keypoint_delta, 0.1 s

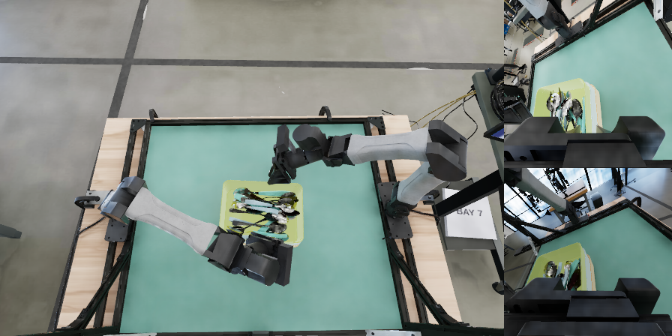R 56 885 372, -85 52 -10, 11 36 92, 31. L 30 877 167, 59 75 30, -11 45 -89, 31. Camera 1019, -1 91 42, 100 1 0

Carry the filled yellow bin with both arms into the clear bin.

R513453524492484506487478499 L484457475517487499512494493
